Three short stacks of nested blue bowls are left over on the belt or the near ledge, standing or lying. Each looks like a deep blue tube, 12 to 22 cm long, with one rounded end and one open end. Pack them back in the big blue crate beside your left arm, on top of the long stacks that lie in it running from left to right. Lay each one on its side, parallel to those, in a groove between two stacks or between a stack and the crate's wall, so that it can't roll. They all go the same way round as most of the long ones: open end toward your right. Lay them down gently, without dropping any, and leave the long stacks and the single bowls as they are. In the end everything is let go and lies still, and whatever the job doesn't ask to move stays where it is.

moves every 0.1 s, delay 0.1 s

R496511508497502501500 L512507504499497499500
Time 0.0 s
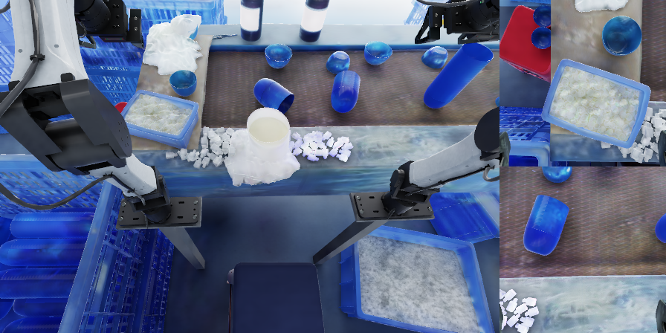C561 R611592390496587549600503503098 L430597383496590544600502506098

R492522516495504501500 L524513508498495498500
R488534524492506502500 L534519512498492497500
R488539527491508502500 L534518514499488497500
R490537529492510502500 L531517516500485497500
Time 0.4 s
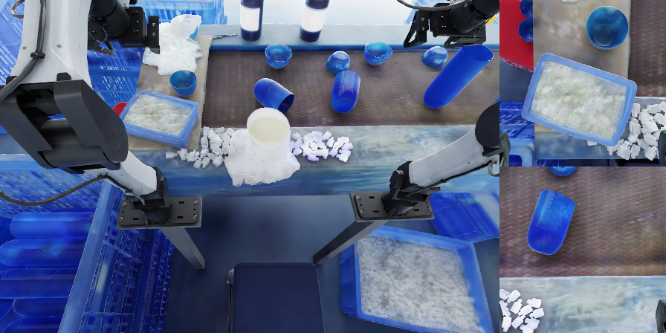C561 R607599394494590543600505503098 L440602384498592539600499506098

R491534528493510502500 L530516518500484497500
R491533528493510502500 L531518519500484497500
R490535527493510501500 L531519519500484497500
R489536527492510501500 L532519518500484496500
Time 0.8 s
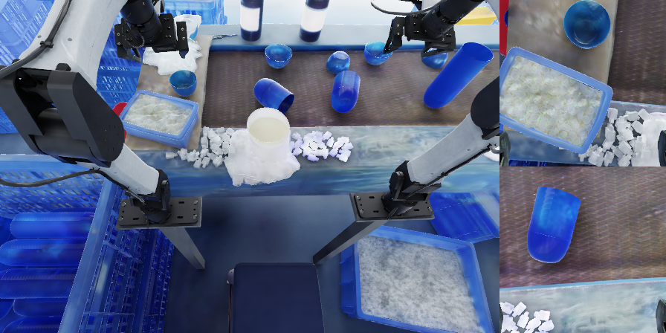C561 R604609402494593536600508497098 L450608387497593536599498513098

R489537526492510501500 L532519518500483496500
R489536526492510501500 L532519518500484497500
R489534527492510501500 L533520517499484497500
R488532528493510501500 L533520517499485497500
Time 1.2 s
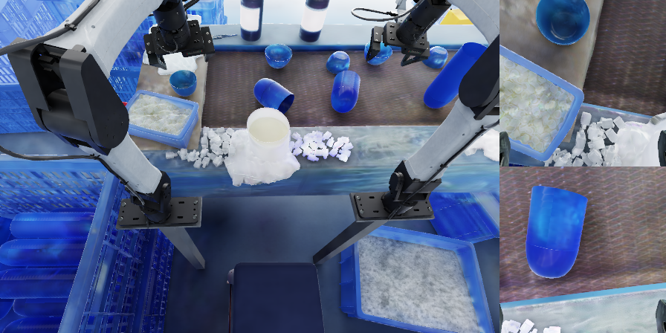C561 R599624411494597524599509488098 L464616391497595532597495525098

R488529530494510501500 L534519518500485497500
R488529529494510501500 L535516519501485496500
R488529528493509501500 L536513520502485496500
R488531527493509502500 L536511521502485496500
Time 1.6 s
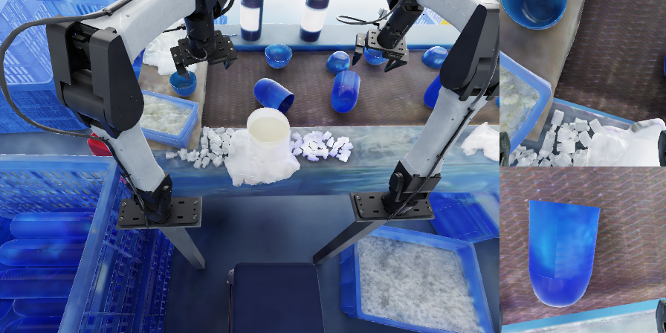C561 R595636420493598516598510480098 L476625394495596526593495536098

R489526521493508502500 L536512520501486496500
R490520514494507502500 L537514519501486496500
R491515510495506501500 L536515518500486496500
R493507505496504501500 L537516517500487496500
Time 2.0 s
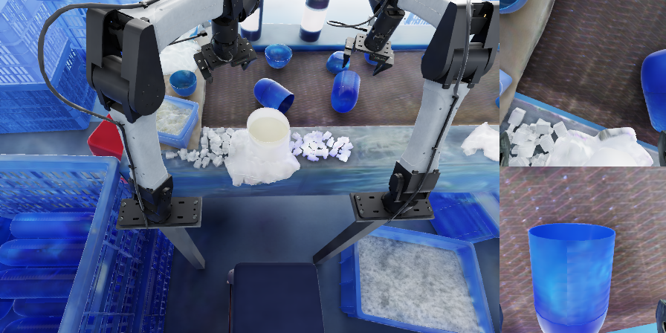C561 R593645428493599511596509473098 L488631398496597524589493546098

R495504501496503501500 L538516517500487496500
R497502497497502501500 L538516516499487496500
R497501496497501500500 L539517516498487496500
R497501495497501500500 L538518514498487496500
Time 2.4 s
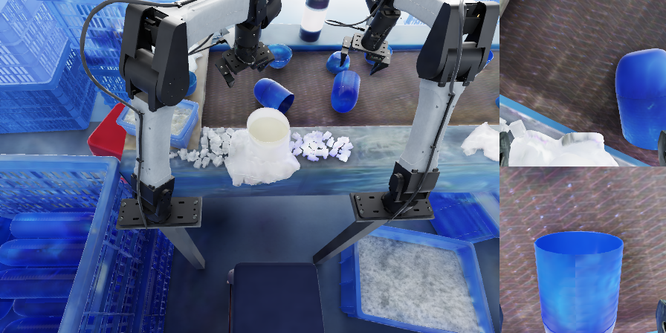C561 R592646430493599511595510472098 L501637403497597522583490555098

R497502495496501500500 L535518510497488497500
R498501496497501500500 L524513504496491498500
R499502497 L521511503496492498500
R500502497 L517509502496493499500
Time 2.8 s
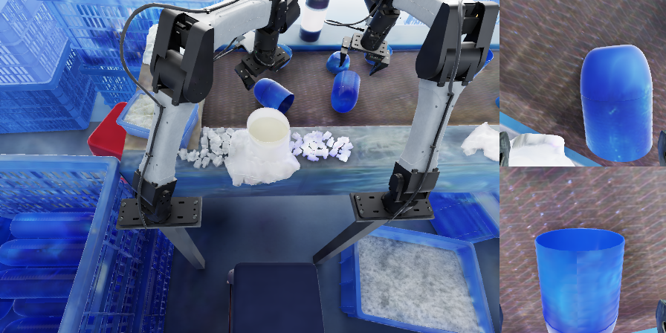C561 R592646429493599510595510471098 L512643407498598521577488563098

R500501498 L517510502496494499500
L515511500496495499500
L512511497496496500500
L509508498496496500500
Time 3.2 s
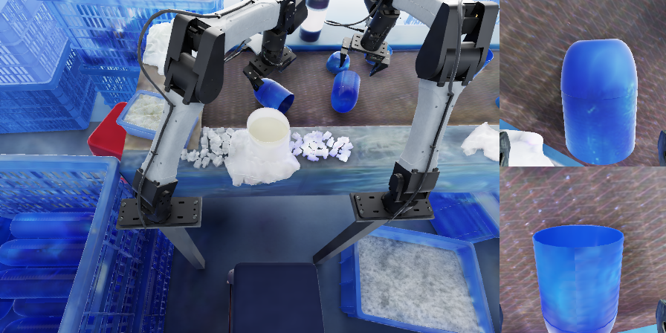C561 R592646429493599509595509470098 L517645409499598520573487567098

L509507498497496500500
L508507498497497501500
L507508497497497501500
L508508498497498501500
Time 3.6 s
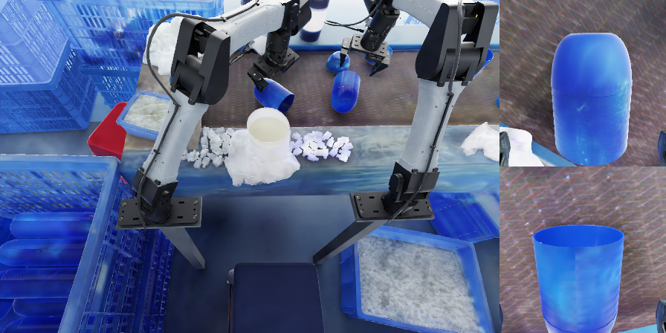C561 R592646429493599509595509470098 L520647410500598519571487569098

L506507497497498501500
L503506496497499501500
L501505495497499501500
L500504496497499501500
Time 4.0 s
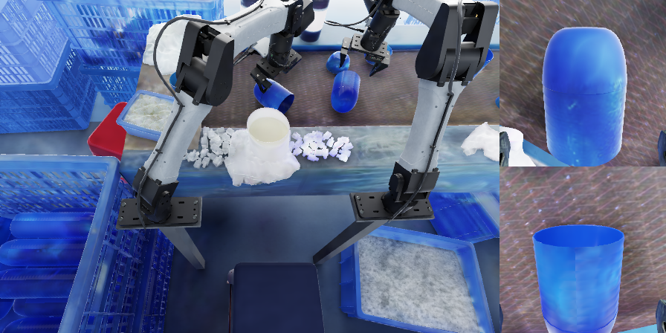C561 R592646429493599509595509470098 L522648411500598519570486570098

L500504495497499502500
L500504496497500502500
L500504496
L499503497
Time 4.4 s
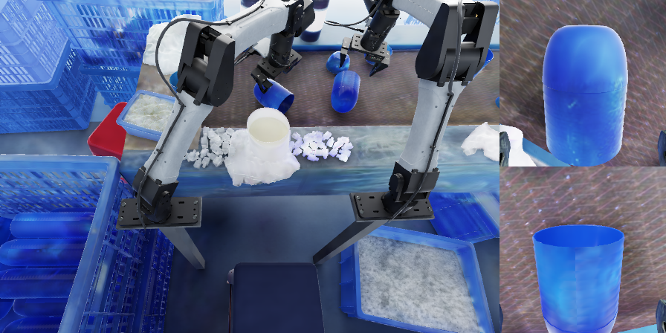C561 R592646429493599509595509470098 L522648410500598518570487571098

L499501498
hold
hold
hold
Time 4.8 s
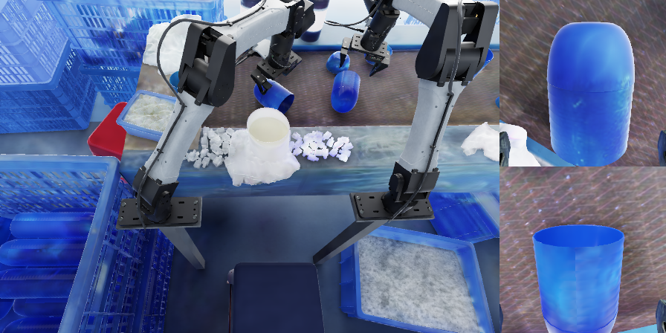C561 R592646429493599509595509470098 L522649410499599516570489571098

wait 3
R499513502 L504513502
R499525505 L507526504500502500500
R498536506 L505538505
R498538506 L503542505
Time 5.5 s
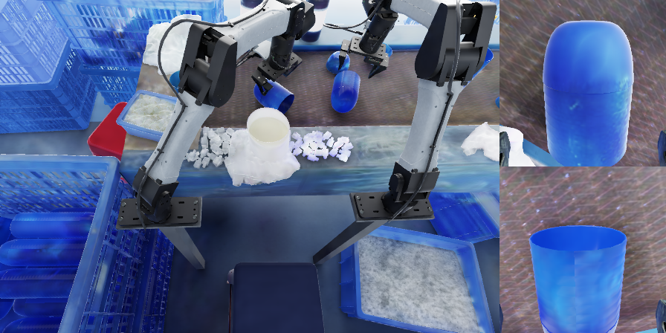C561 R592648428493599508595509470098 L523650410499599516570489570098

R498533507 L502538506
R498524509503501501500 L503528508
R499518510504501501500 L502521509502501498500
R499513508503501500500 L500516507
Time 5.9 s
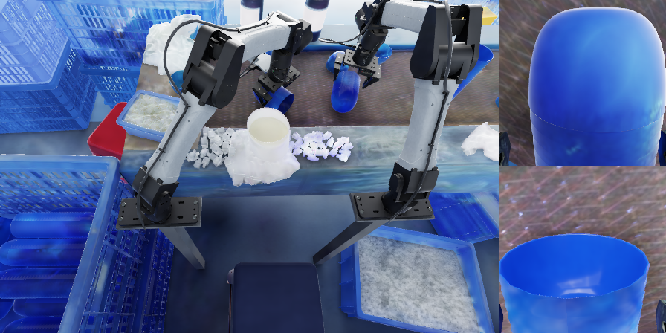C561 R591661429493600506595508470098 L524662410498599515571491570098

R499512505 L499516505
R499511504 L499515504
R500512503 L498516503
R500512502 L497516502
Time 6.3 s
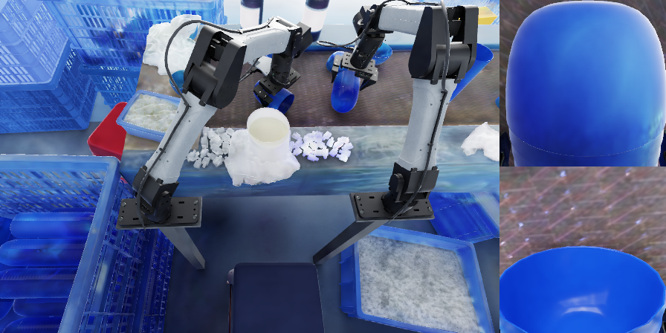C561 R591664430493599508595509471098 L525665412500599516571489570098

R500512502 L496516502
R500511502 L496515503
R500508502 L496512502
R500505501 L495510501
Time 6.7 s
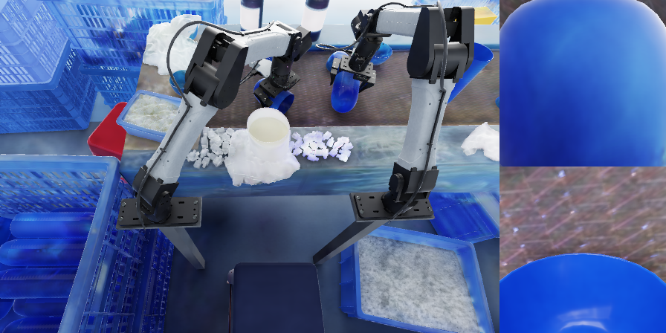C561 R590667431493599508595509471098 L525668412500599516571489569098

R501503500 L495508501
R501502500 L494507501
R501502500 L494506500
R501502500 L494507500
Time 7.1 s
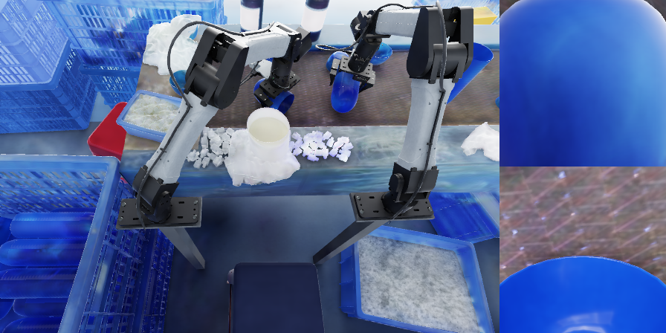C561 R590667431493599508595509471098 L525669412500599516571488569098

R501502500 L495505501
L497502502
L498500502
hold
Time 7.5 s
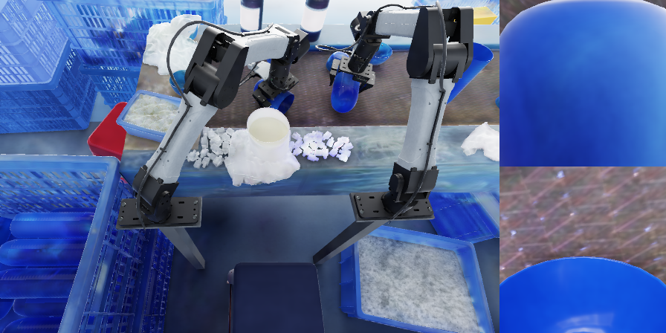C561 R590668431493599508595509470098 L524670412499599516571489569098

hold
hold
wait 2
R500500499500500500474 L500500499500500500475
R500500499500500500474 L500499500500500500475
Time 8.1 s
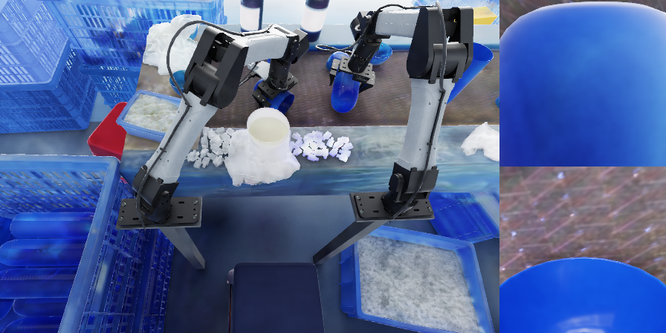C561 R590668431493599508595509470098 L524671412499599516571489569098

R500500500500500500486 L499499499500500501486
R500500500500500500486 L499499498500500501487
R500500500500500500486 L499499499500500501487
L499499499500500500487
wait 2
R497486499501499501490 L496485498
R495472497501497501490 L493471496500499501490
R490448496503495502490 L488448494499498501490
R486424494504493502490 L484424492500496501490
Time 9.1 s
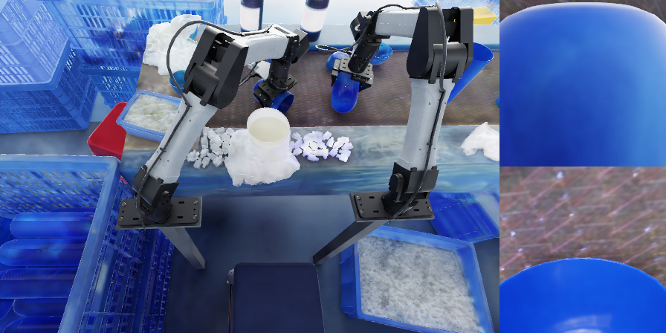C561 R590668430493600507595509470087 L524670412499599515572490569087

R487426499506494502490 L489427498502497498490
R480413498512488504490 L484417498505496496490
R475411491514483505490 L477412495505494496490
R479429489511485504490 L480427495504495497490
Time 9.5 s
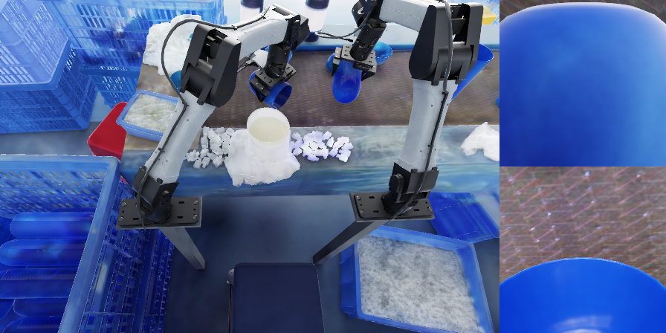C561 R586653430492599509596510476087 L519657410495599511571495571087

R479442492512484505490 L477435494505495496490
R481456494513484505490 L472446489505495497490
R481465494513483505490 L465451485504494497490
R484469495512486504490 L474458491504495497490
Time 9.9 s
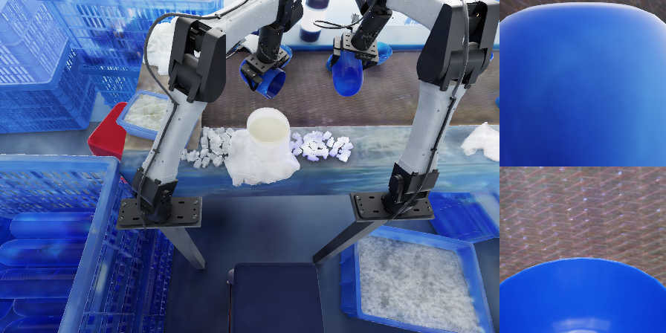C561 R581643426487598514598514490087 L511644407495599510568496573087

R482469498514485505490 L472464493505495496490
R481469500516485506490 L470472491505495496490
R479469499518483506490 L463476487505495496490
R476467500519481506490 L461474488507495496490
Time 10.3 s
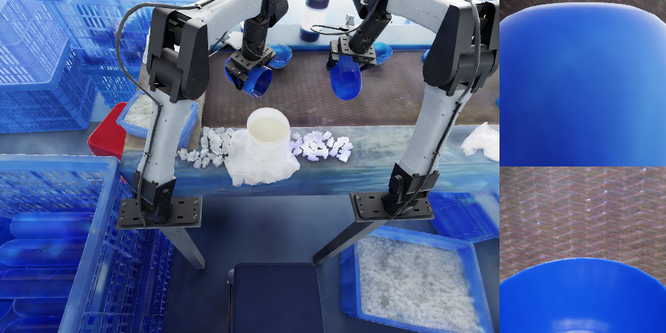C561 R577642423484597516599517501087 L502640402493599508564498577087

R474466502520481507490 L463473492509495495490
R474466503520481507490 L465475493509496495490
R475467502520481507490 L465479493508496495490
R475467502520480507490 L464482493508497496490
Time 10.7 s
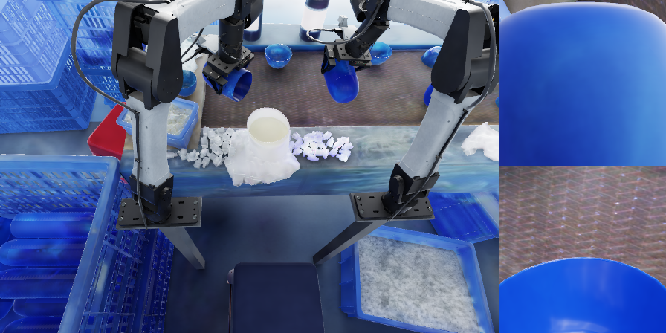C561 R571641420477595521597519518087 L488637396492599507559499581087

R475466502521480508490 L464483492507497496490
R474465503521480508490 L464482492507497496490
R473465503521480508490 L464482492508497496490
R472464503521480508490 L463483491507497497490
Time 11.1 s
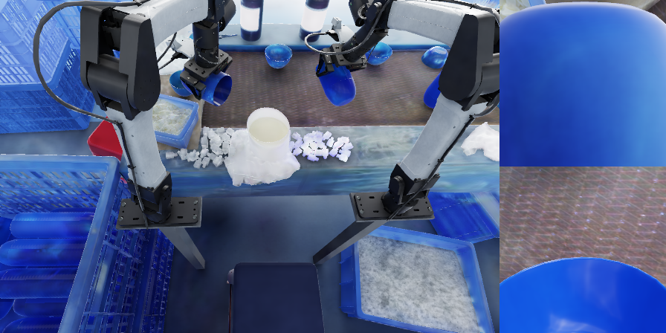C561 R565640417469592526591520537087 L472637390492600505554500584087

R472464503521480509490 L463484490507498497490
R473464502522480509490 L463485491507498497490
R473464502522480509490 L463487490507498498490
R472463502523480509490 L463487490507498498490
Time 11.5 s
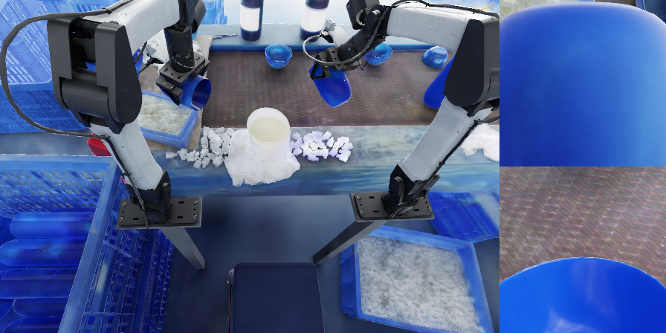C561 R560639415461588528582519553087 L458636384492600505549500587087

R471462503523480509490 L463487491507499498490
R471461503523480509490 L463487491506499499490
R472461503524481509490 L462487491506499499490
R472461502525481509490 L462488490506499499490
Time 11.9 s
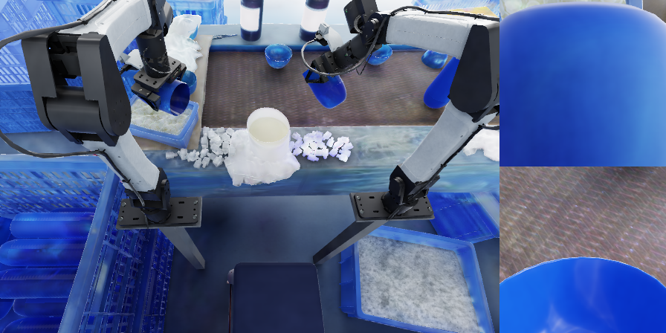C561 R555638412454584530573517566087 L447636379493600504544500590087

R472461501525482509490 L462489489506499500490
R472459502526482509490 L462489489506500500490
R472458503527482510490 L462489489506500500490
R472457504527482510490 L461489489506500501490
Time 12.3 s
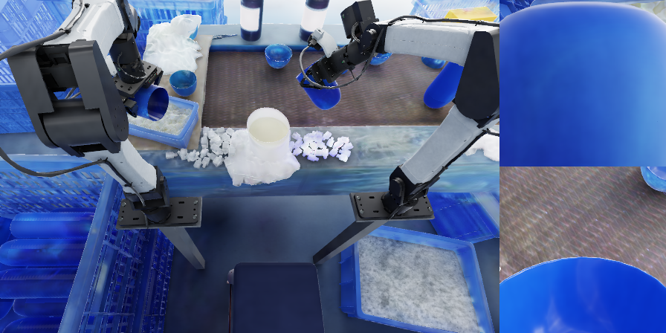C561 R549638409446578532561510579087 L432636373493600503538500592087

R472457504527482510490 L461490488506500501490
R471456503528482510490 L462491488506501502490
R471456502528482510490 L462491488506501502490
R471455502528482510490 L462493488506501502490
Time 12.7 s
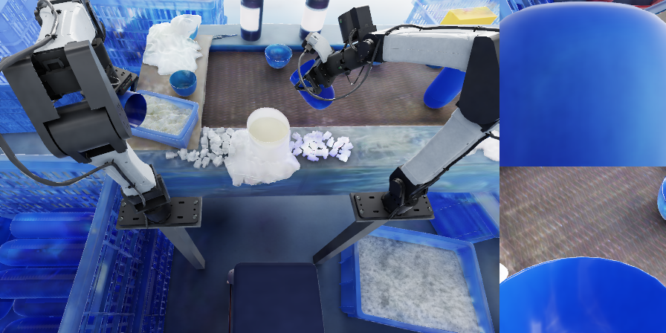C561 R543637407440572533549501587087 L419636367494600502533500594087

R471454503528482510490 L461493488506501503490
R471453502528482511490 L461495487506500503490
R472453501528482511490 L461497486506500504490
R472453500529481511490 L461499485505500504490
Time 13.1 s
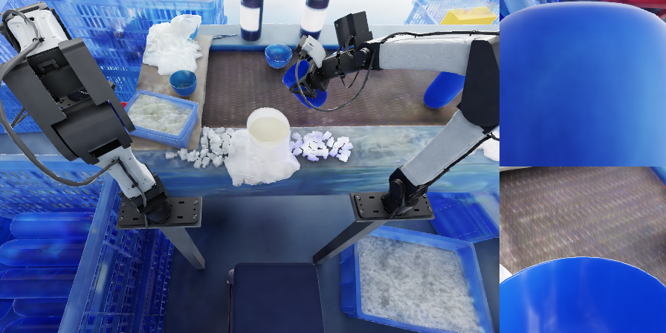C561 R538637405433567533536490593087 L407637359495600501528500596087

R472452500529481511490 L461501484505501504490
R471452499529481511490 L461503484505501504490
R471452499529482511490 L462505483504500504490
R472453498528482511490 L462506482504500504490
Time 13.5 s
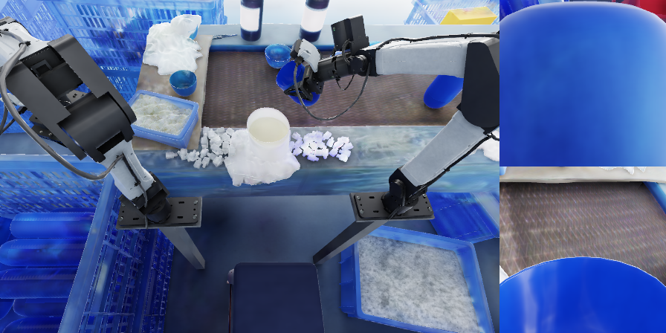C561 R533635403427561531524480595087 L397639352495600502524500597087

R472455498528482511490 L462506481504500505490
R473456498528482511490 L462507479504500505490
R473458497528481511490 L462508479504500506490
R473460497527482511490 L463509478504500506490
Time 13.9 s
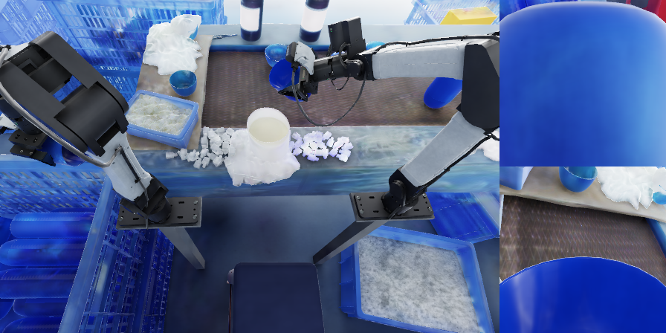C561 R527632400420553529510465593087 L387644341496600500519501598087

R472463496527482511490 L462509478504500506490
R472465496527483511490 L462509477503500506490
R473466495527483511490 L461509477503500507490
R474464495528484512490 L460509477503500507490
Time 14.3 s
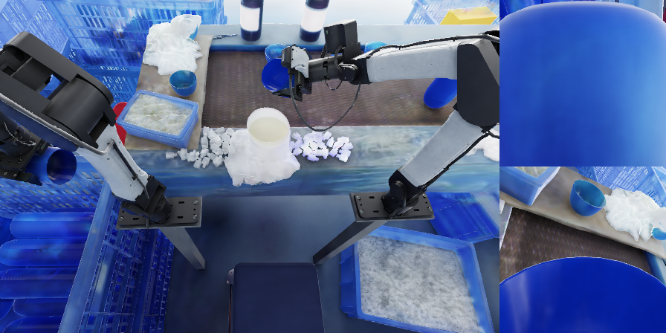C561 R521631398415546524499453588087 L379649330497600500515501599087

R474462496529485513490 L459508476503499508490
R474462495529485513490 L458510477503499508490
R474461495530485514490 L455511479503499509490
R475461495530486514490 L453511480502499510490
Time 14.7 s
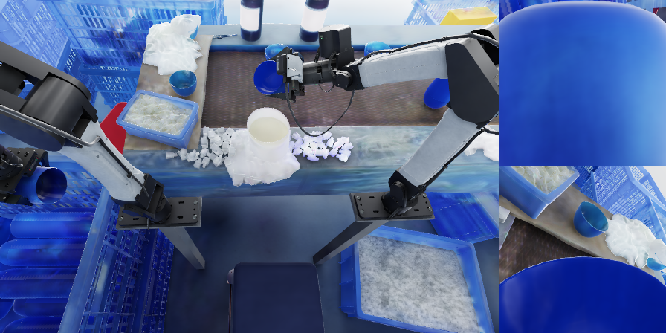C561 R516630396410539520491440580087 L372657320499600499510501599087

R476461495530486514490 L451514483502498511490
R476461494530486514490 L451517484502498511490
R476460494530486514490 L451519485502497511490
R476460493530486514490 L453522488501497511490
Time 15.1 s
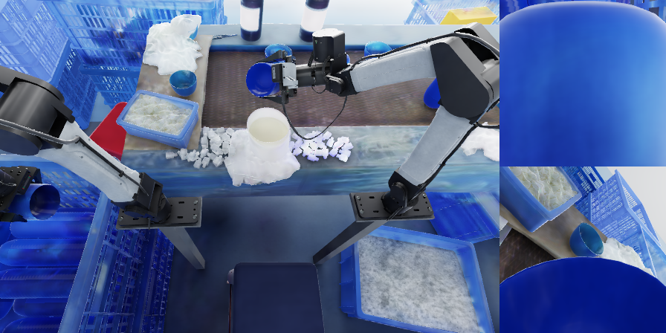C561 R511630394407533516487429570087 L366665314500600499507501600087

R477459493530486515490 L453524491501497512490
R477457493530486515490 L454525493501497512490
R476455494531486515490 L455527495501497512490
R476453494532486516490 L456528496500497511490
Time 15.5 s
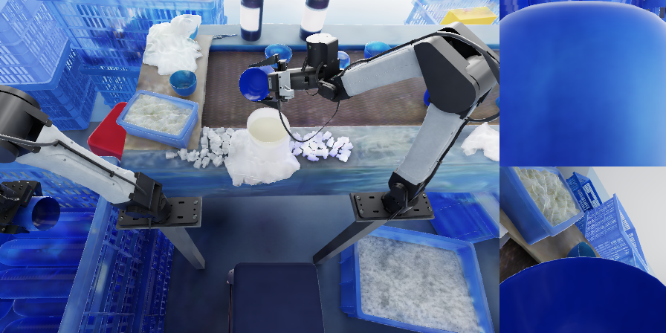C561 R506631391404526509483419556087 L360679311500600499504501600087

R475451495532486517490 L456529498500497511490
R475450495533487517490 L459531499500496511490
R476450494532487517490 L462532499500496512490
R476452493532487517490 L465532500500496511490
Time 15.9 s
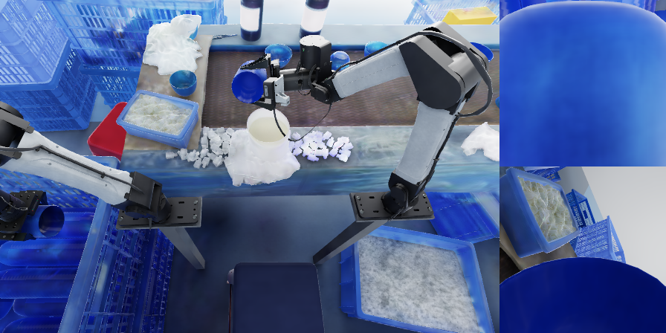C561 R501630389402521503482411542087 L355691310499600499503501600087

R477454493532487517490 L467533500500497511490
R478456493531487516490 L470532500500498510490
R481457494529488516490 L470528500500498511490
R483458494526490515490 L470521500500498511490
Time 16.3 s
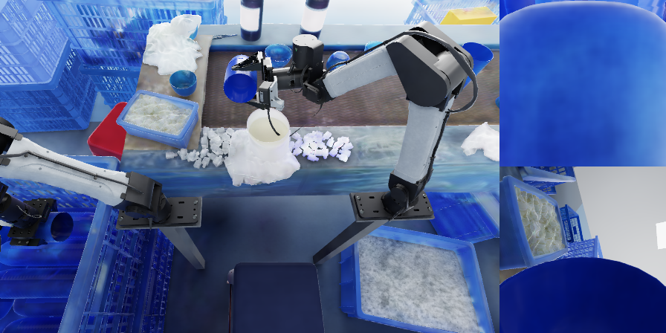C561 R495628387401515495484405525087 L354705310499600499501501600087

R485459495524491514490 L469515500500498511490
R487460495523492514490 L470510500500498510490
R488461496521493513490 L472507500500499510490
R490462497520494513490 L474505500500499509490
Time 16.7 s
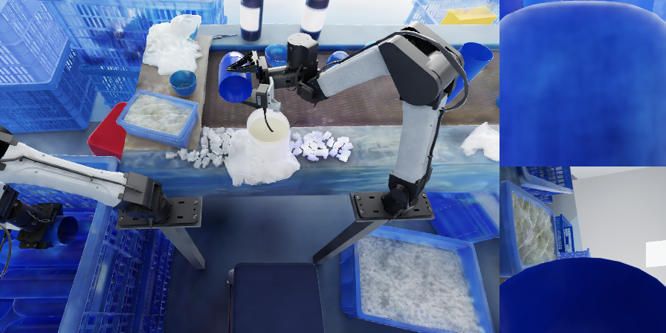C561 R492627385401512489486402513087 L353714310497600499500501600087

R490462498519495512490 L476504500500499508490
R491462499518495513490 L477504500500499507490
R491462499518495512490 L477504500500499507490
R491463499517495512490 L477504500500499508490
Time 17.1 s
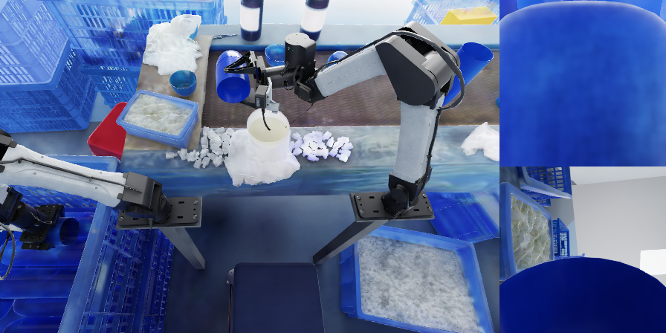C561 R491626384402511485488401507087 L353717310496600499500501600087

R491463499517496512490 L477502500500499508490
R492464499515497511490 L478499500500499507490
R494465499514497511490 L478497500500499507490
R494465500514497511490 L478496500500499507490
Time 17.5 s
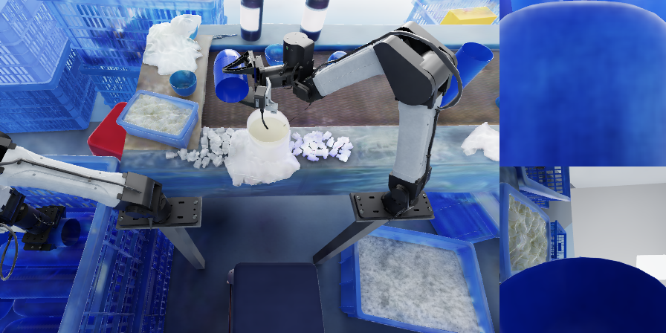C561 R490626384402510484489401503087 L352719310496600499500501600087

R495465501513498511490 L478496500500499507490
R495465501513498511490 L479496500500499507490
R496467501512498510490 L481496500500499506490
R497475499509499508490 L488497500500499504490
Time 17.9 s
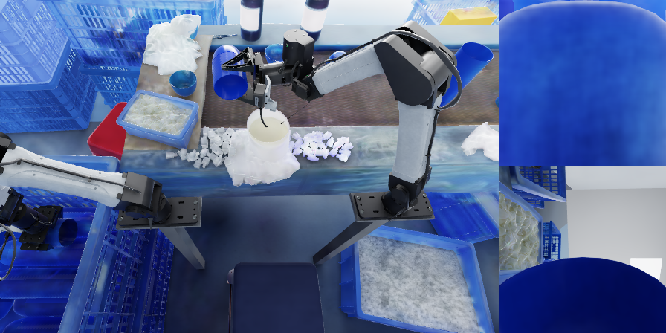C561 R489622384402507483493400498087 L349719310492600499500501600087

R499484499506499505490 L494498500
R500491498503500502490
R501494500
R501495501
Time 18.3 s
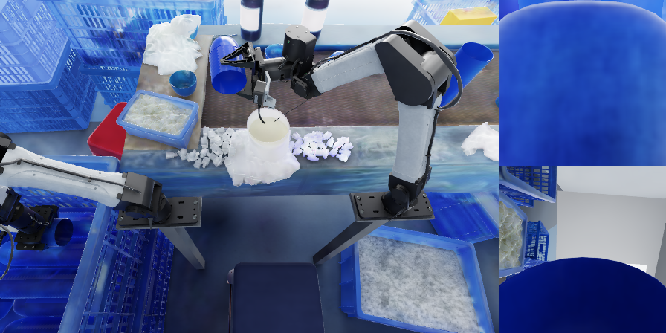C561 R488619384402504482498400492087 L347718310489599499499501600087

R501495501
R501495501
R501496501
R501496501
R501497501
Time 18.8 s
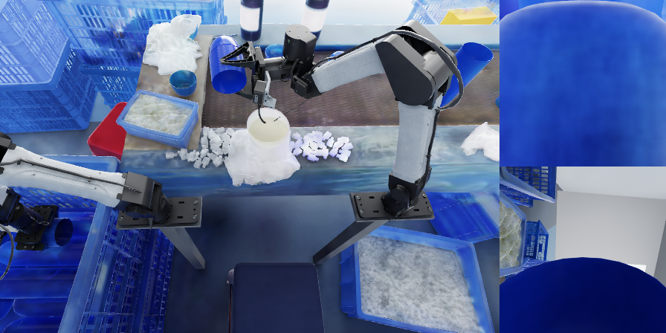C561 R488618384402503482498400491087 L347718310489599499499501600087

hold
hold
R500502501
hold
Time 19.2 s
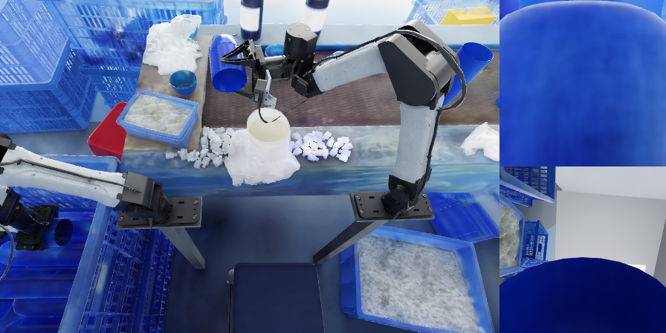C561 R488617384402503482498400491087 L347718310489599499499501600087

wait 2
L501503501
L500506501
L500509501
L500511500
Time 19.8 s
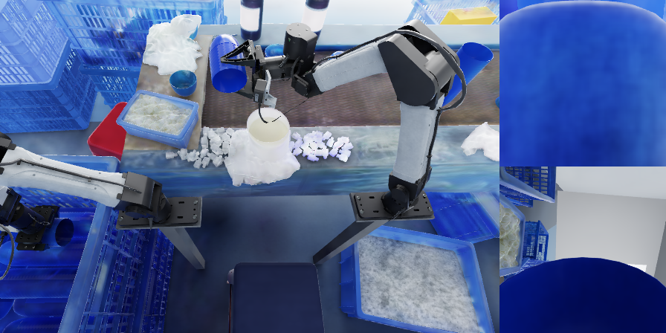C561 R488617384402504482498400492087 L347719310490600499499501600087

L498510500
L497509500
L495508501
L500500500500500500490
